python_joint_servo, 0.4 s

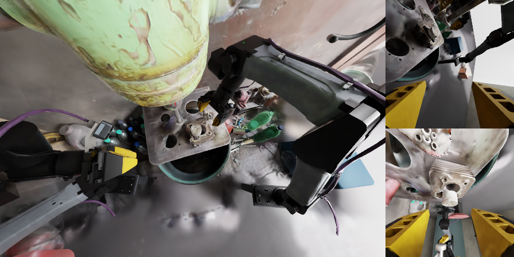R joints 36 126 118 -85 -30 84, 288 -47 151, -32 38 -87, -75 -66 -1, 71. L joints -39 30 41 -46 32 -48, 95 168 246, 20 -85 -48, -27 -52 81, 78. Camera 69 -11 551, 37 5 -93, 7 -100 -3
right.servo_j([0.628, 2.204, 2.066, -1.480, -0.519, 1.467])
right.gripper.move(0.071)
left.servo_j([-0.687, 0.519, 0.721, -0.803, 0.564, -0.831])
left.gripper.move(0.078)

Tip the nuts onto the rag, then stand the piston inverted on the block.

finish()
